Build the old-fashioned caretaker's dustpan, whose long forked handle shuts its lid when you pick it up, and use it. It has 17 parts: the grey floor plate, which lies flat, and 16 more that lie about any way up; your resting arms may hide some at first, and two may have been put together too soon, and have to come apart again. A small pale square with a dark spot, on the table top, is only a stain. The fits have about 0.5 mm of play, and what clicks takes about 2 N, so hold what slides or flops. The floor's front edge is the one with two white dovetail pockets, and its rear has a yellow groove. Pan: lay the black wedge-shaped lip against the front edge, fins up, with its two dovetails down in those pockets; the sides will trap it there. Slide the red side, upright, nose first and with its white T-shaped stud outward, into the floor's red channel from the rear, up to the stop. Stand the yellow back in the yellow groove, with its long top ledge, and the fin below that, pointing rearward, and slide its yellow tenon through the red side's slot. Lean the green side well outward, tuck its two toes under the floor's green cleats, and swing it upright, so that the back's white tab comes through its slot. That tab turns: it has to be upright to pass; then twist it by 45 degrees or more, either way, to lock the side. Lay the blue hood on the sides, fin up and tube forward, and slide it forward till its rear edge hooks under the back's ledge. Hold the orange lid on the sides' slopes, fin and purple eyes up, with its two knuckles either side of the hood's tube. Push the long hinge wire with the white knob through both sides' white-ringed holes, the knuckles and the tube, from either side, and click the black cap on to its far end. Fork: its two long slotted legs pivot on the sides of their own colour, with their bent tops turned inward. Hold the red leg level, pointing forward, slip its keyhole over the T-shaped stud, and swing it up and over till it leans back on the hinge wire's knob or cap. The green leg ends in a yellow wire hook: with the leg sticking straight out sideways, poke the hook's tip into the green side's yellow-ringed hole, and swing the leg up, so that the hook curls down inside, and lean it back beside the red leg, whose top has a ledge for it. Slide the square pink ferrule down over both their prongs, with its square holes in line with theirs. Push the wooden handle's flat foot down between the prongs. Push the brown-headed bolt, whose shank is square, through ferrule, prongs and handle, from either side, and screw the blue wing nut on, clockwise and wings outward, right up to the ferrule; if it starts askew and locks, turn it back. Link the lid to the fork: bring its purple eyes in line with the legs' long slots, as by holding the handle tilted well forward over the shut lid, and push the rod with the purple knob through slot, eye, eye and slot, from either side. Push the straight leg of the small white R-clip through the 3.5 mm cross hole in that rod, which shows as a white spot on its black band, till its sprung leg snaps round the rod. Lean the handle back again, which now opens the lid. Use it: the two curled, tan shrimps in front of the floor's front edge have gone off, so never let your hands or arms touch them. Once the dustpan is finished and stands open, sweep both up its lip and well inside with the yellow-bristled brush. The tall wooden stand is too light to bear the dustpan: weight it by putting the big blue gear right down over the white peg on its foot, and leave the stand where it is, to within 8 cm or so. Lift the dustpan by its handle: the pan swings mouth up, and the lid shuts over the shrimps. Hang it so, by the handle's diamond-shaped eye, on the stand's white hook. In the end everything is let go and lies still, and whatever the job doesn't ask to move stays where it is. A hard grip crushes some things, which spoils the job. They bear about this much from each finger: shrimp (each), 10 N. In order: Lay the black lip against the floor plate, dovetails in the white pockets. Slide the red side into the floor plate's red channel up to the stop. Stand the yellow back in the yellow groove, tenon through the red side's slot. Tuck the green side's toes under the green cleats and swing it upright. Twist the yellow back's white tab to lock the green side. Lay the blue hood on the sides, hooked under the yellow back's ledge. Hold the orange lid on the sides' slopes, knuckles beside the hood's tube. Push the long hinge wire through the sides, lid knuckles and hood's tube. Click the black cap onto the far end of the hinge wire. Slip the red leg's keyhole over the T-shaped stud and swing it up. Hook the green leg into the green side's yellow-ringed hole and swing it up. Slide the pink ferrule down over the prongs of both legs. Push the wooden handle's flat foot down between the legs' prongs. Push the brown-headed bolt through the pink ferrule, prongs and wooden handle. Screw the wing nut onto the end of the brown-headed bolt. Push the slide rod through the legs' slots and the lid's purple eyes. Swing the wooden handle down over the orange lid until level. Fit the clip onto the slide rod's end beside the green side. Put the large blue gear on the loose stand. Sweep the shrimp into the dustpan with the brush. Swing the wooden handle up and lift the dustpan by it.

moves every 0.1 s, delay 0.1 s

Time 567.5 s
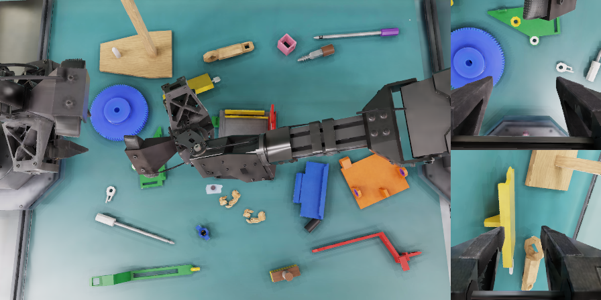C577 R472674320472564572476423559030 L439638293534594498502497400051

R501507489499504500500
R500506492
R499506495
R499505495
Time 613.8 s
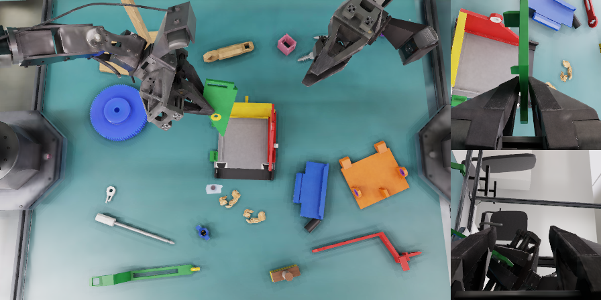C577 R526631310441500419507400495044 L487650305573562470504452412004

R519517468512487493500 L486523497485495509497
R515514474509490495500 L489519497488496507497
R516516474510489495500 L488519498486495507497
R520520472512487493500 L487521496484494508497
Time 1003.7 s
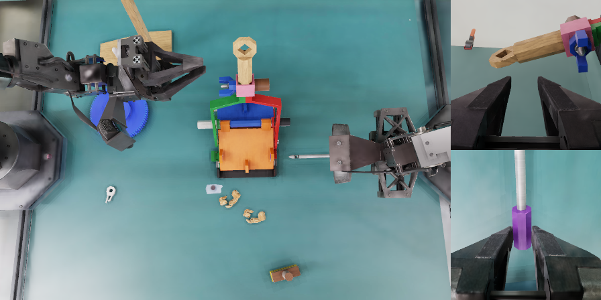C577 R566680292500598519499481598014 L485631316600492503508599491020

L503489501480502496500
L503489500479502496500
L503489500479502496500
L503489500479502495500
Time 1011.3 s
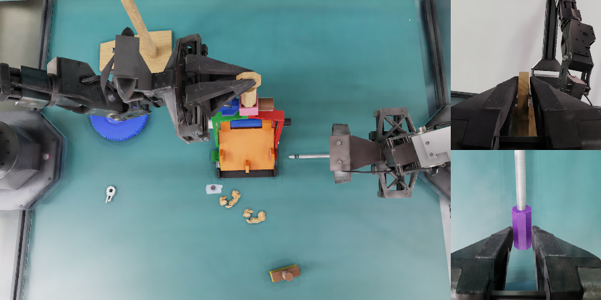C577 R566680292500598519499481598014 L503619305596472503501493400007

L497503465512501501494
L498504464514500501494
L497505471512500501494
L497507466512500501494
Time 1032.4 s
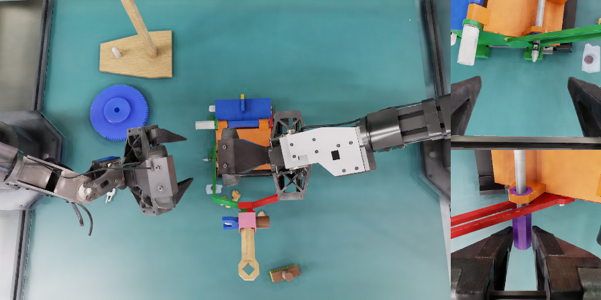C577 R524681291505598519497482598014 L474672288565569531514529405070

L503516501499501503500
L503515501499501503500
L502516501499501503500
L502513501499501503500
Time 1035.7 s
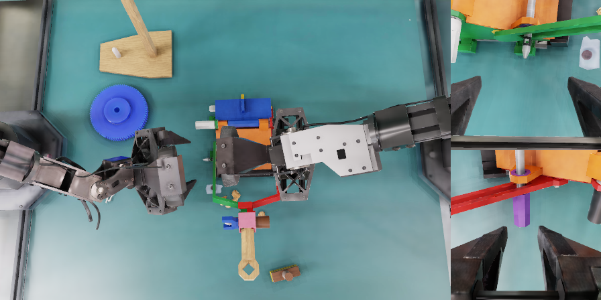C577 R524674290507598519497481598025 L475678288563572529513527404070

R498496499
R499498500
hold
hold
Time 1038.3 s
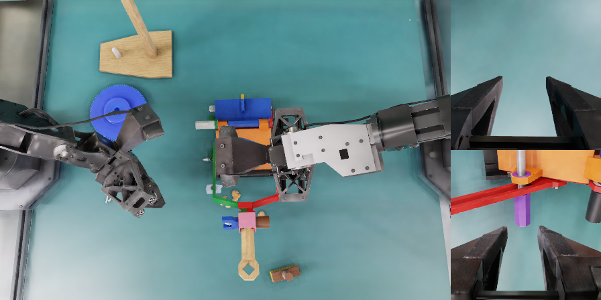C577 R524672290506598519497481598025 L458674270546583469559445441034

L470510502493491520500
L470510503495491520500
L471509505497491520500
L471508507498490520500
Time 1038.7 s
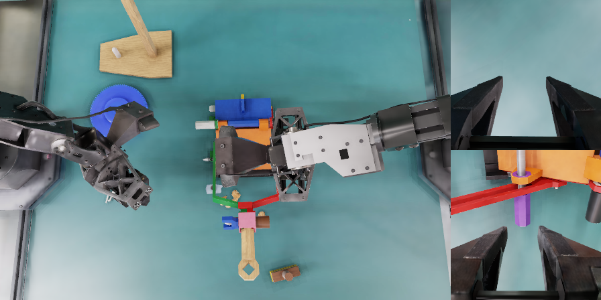C577 R524672290506598519497481598025 L449677271530590467578457454034

L473507509499489520500
L474506509500489519500
L483504506500493512500
L486503506501494511500
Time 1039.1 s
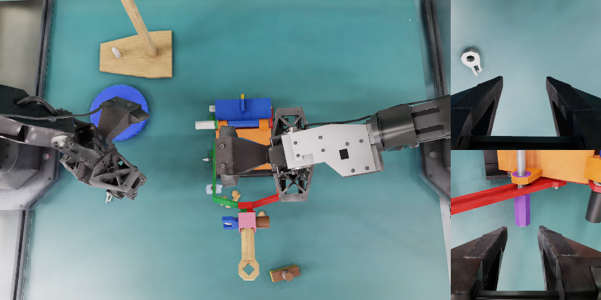C577 R524672290506598519497481598025 L440678274514594469590475465034

L486502507502493511500
L485503507502493512500
L490502504501496508500
L491502503501496507500
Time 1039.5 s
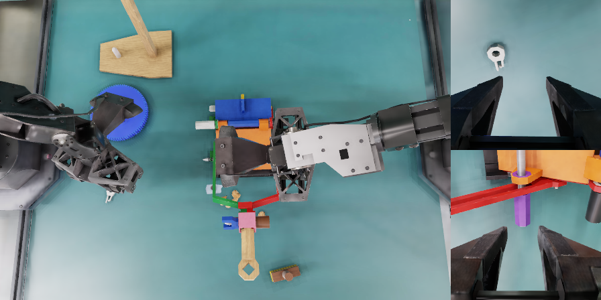C577 R524672290506598519497481598025 L437679276507596472595485471034

L491502504501496507500
L490502504501496508500
L490503504501495508500
L491503504501495508500
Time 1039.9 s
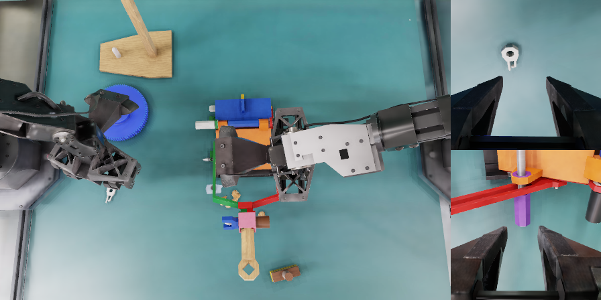C577 R524672290506598519497481598025 L434679278501597474597493476034

L492502503501496507500
L494502502501498505500
L496502500500499503500
L497502499
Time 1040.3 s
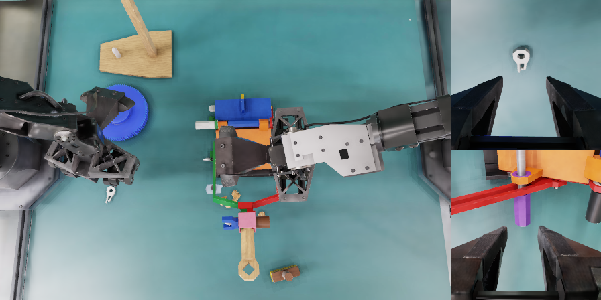C577 R524672290506598519497481598025 L432679279498597476598497479034

L497502499
L497502499
L497502499
L498501499
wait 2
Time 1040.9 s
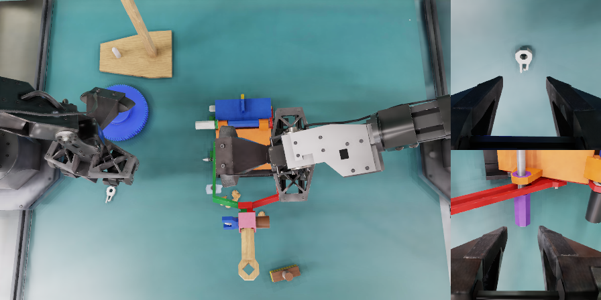C577 R524672290506598519497481598025 L432679279496597475598499480034

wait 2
L499508498
L498515495
L498513495
L495513494
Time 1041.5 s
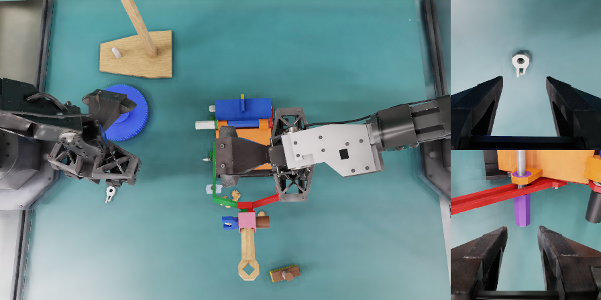C577 R524672290506598519497481598025 L433682278497597475598498482034

L494514494
L495512495
L494511496
L494510496
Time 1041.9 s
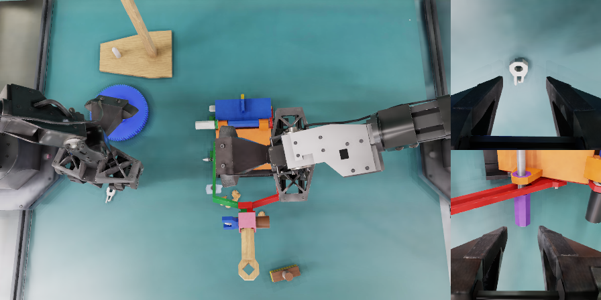C577 R524672290506598519497481598025 L433685277497597475598499482034

L494509496
L494509496
L494509496
L494509496
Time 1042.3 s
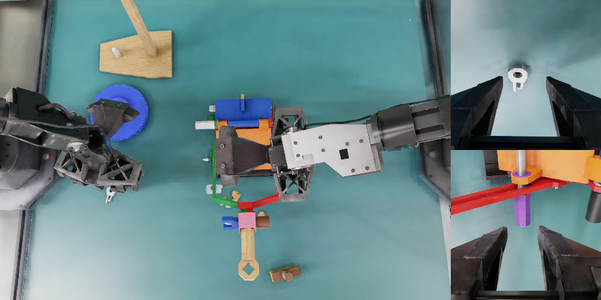C577 R524672290506598519497481598025 L433688276497597475598499482034

L494506497
L494504498
L494502498
L494502498
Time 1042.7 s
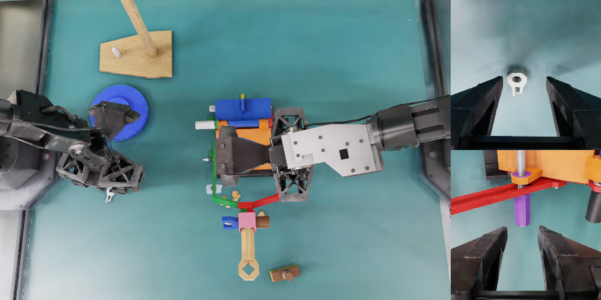C577 R524672290506598519497481598025 L432689276497597475598499482034

L494502498
L494502498
L496501499
L498500499
hold
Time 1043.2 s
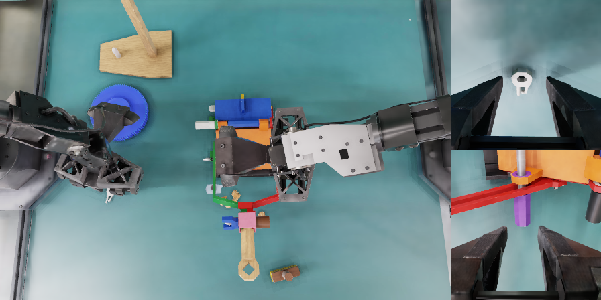C577 R524672290506598519497481598025 L431690276496597475598499481034

hold
hold
hold
L500500500500499500466
L500500500500499500466
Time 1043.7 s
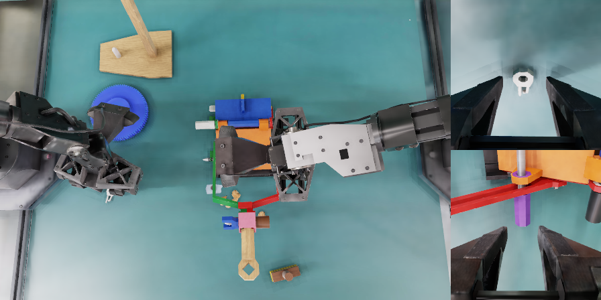C577 R524672290506598519497481598025 L431690276496597475598499480027

L500500500500500500481
L500500501500500500486
L500500501500500500486
L499501500500500500489
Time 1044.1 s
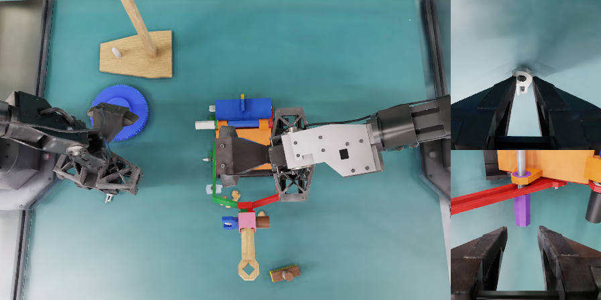C577 R524672290506598519497481598025 L431690276496597475598499481006

hold
hold
hold
L499492500
L499484500
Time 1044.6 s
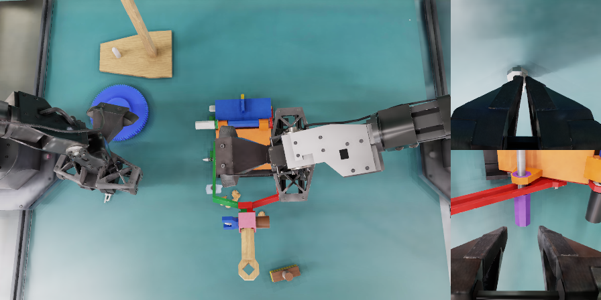C577 R524672290506598519497481598025 L431689276496597475598499481000

L501476500
L504473500
L506480500
L506489500
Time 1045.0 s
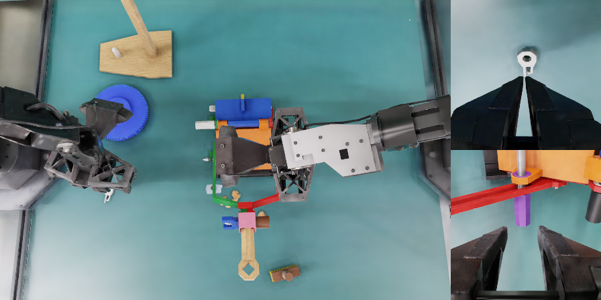C577 R524672290506598519497481598025 L429683276494597475598500480000

L506494500
L507495499
L508495500
L508495500
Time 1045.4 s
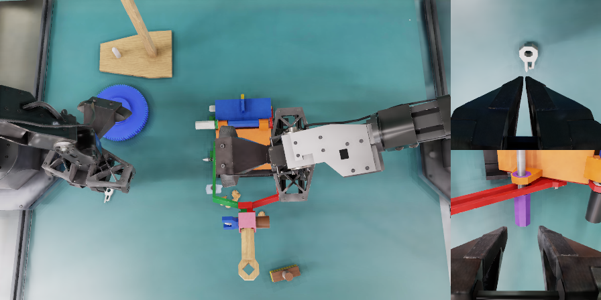C577 R524672290506598519497481598025 L430682276495597475598500480000

L505496500
L503498499
hold
hold
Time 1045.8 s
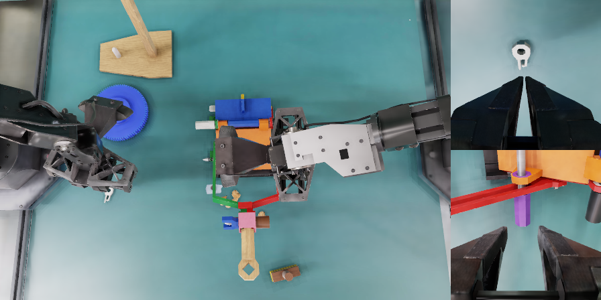C577 R524672290506598519497481598025 L431681276496597475598499481000

hold
L500500500500501501537
L500500500500501501537
L499501500500500501527
L499501500500500501508
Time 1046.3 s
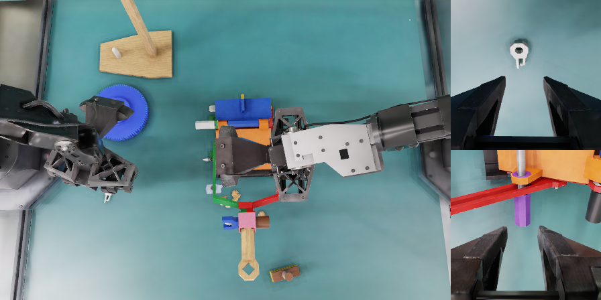C577 R524672290506598519497481598025 L431681276496597475598499480033

hold
hold
hold
hold
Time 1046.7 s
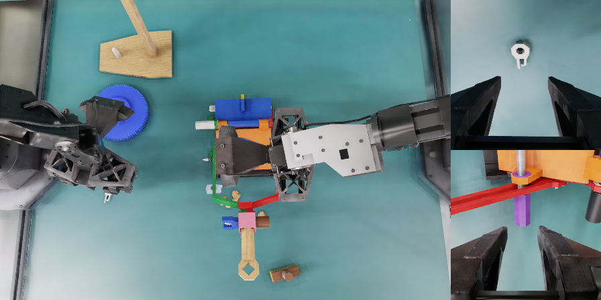C577 R524672290506598519497481598025 L431681276495597475598500480037

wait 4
L499499503500499499500
L499497506500498499500
L499496508500497499500
L497496509500496500500
L497496509500496500500
L497496508500497500500
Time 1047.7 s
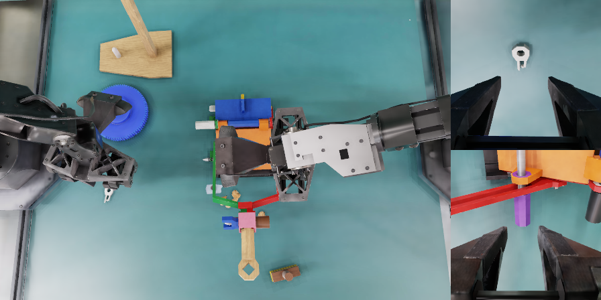C577 R524672290506598519497481598025 L431680278497597475599499483037

L497498505
L498499503
L498500501
L497501501
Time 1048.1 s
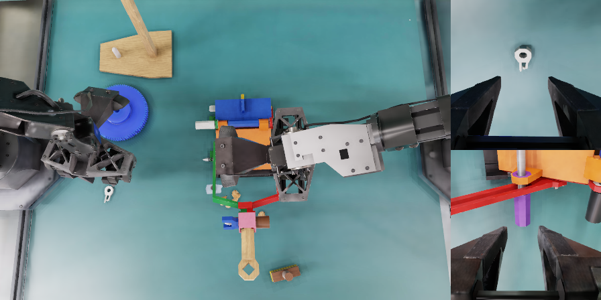C577 R524672290506598519497481598025 L431679279497597475599499485037

L498500501
L498500501
L498501501
L498501501
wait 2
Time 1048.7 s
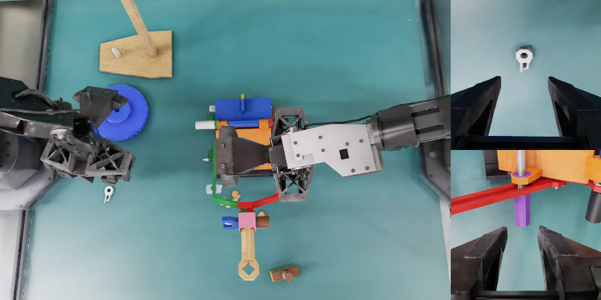C577 R524672290506598519497481598025 L431679279497597475599499486037

hold
L499508497
L499515495
L499514495
L498513494
L499513494
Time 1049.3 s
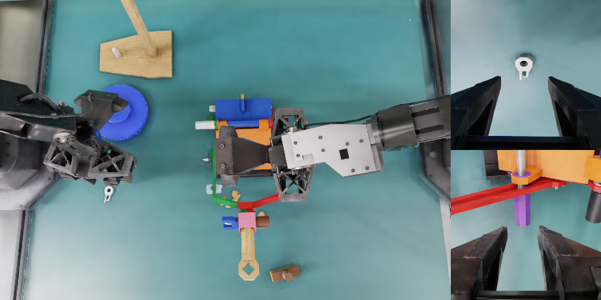C577 R524672290506598519497481598025 L430683279498597475599499487037

L499512494
L499510495
L499509495
L498508496
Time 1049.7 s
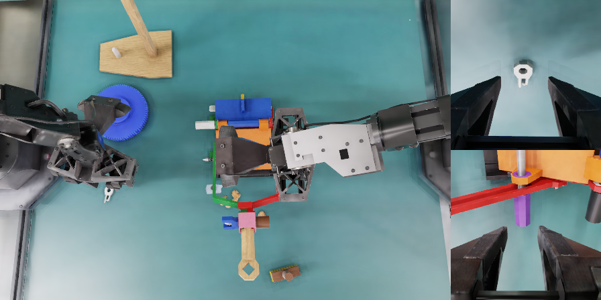C577 R524672290506598519497481598025 L430686277498597475599499487037

L498508496
L499509495
L498509495
L498506496
